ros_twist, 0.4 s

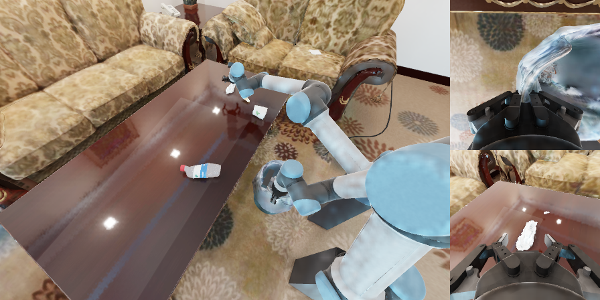R 940 -538 596, 41 -58 -70, -87 -49 -11, 85. L 360 52 453, 1 0 -100, 0 -100 0, 6. Camera 408 473 1297, 30 -52 -80, -86 -51 1

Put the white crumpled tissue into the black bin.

right_twist: {linear: {x: 0.004, y: -0.006, z: -0.002}, angular: {x: -0.01, y: 0.00, z: 0.03}}
right_gripper: {position: 0.085}
left_twist: {linear: {x: 0.000, y: 0.000, z: 0.000}, angular: {x: 0.00, y: 0.00, z: 0.00}}
left_gripper: {position: 0.000}
